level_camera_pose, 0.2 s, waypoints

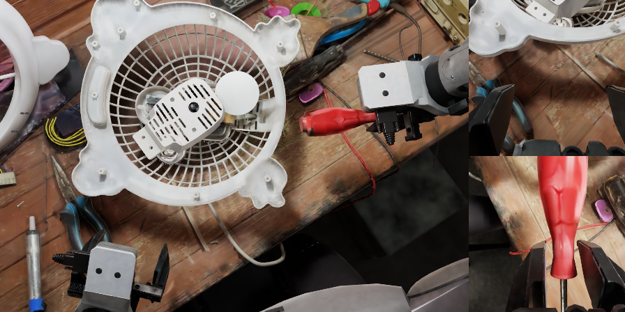R 168 659 205, -45 89 -5, -12 -1 99, 24. L -124 689 52, 16 61 78, 97 7 -25, 71. Camera 782, 0 97 23, 100 0 0
R542665301455589495488499599024 L469672263516561578597507475071

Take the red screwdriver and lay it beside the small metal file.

R549670308455589502498496600006 L467676261502559581600506493072
